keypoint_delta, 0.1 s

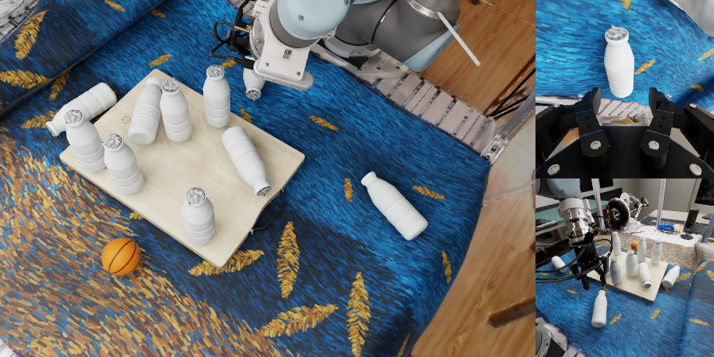R 23 657 649, -13 81 57, -97 -22 8, 61. Camera 765, 5 87 50, 100 -6 0

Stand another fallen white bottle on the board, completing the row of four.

R500521506511493511501499505
